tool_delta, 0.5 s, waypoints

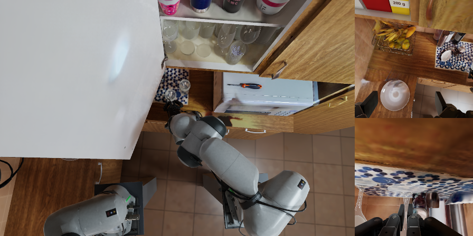R -41 1430 406, -19 47 86, -98 1 -22, 10. L -533 736 152, -4 88 47, 100 0 8, 89. Camera 1496, 0 98 19, 100 0 0

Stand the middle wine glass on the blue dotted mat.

R516499512500500500490
